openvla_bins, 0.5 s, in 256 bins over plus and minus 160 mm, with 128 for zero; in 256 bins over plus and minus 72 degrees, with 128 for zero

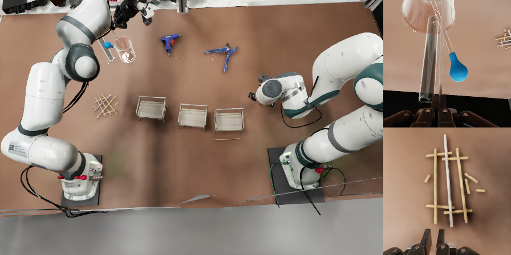R 352 -133 1215, 15 4 99, 89 42 -15, 12. L -373 -476 1104, -74 42 52, 28 90 -33, 3. Camera 1145, 0 -34 -94

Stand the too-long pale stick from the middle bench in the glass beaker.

128 128 128 128 128 128 33 134 147 186 128 128 128 0
